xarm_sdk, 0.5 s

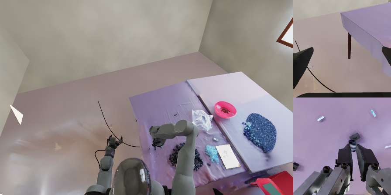R 465 -135 41, -2 1 -100, -82 57 2, 11. L 539 230 172, 95 -11 -29, -12 -99 -2, 98. Camera -84 -57 1348, 68 0 -73, -3 -100 -2
right.set_servo_cartesian([464.5, -135.3, 41.0, 178.7, -0.2, -124.5])
right.set_gripper_position(95)
left.set_servo_cartesian([539.2, 230.4, 172.2, -177.0, -73.4, -9.8])
left.set_gripper_position(850)

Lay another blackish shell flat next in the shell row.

right.set_servo_cartesian([571.5, -114.5, 35.9, 180.0, 0.1, -155.9])
right.set_gripper_position(0)
